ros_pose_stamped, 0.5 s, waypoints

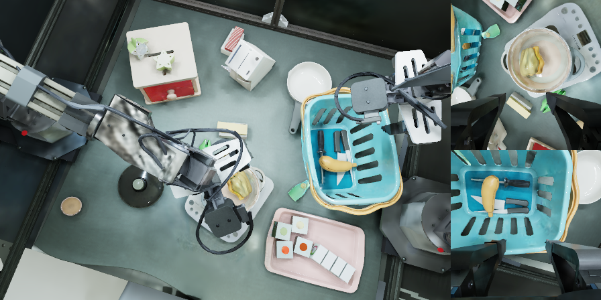R 156 -256 193, 8 4 -100, 93 35 9, 46. L -24 12 145, 18 -29 -94, -61 72 -34, 56. Camera -119 -10 719, 22 6 -97, 27 -96 1
right_pose: {position: {x: 0.1558, y: -0.2564, z: 0.1934}, orientation: {x: 0.568, y: 0.822, z: 0.037, w: 0.022}}
right_gripper: {position: 0.0459}
left_pose: {position: {x: -0.0245, y: 0.0118, z: 0.1446}, orientation: {x: -0.336, y: 0.926, z: -0.171, w: 0.035}}
left_gripper: {position: 0.0558}

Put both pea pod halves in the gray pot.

right_pose: {position: {x: 0.1559, y: -0.2565, z: 0.1934}, orientation: {x: 0.568, y: 0.822, z: 0.037, w: 0.022}}
right_gripper: {position: 0.0462}
left_pose: {position: {x: 0.0198, y: 0.0621, z: 0.1137}, orientation: {x: -0.231, y: 0.962, z: -0.146, w: -0.011}}
left_gripper: {position: 0.0566}
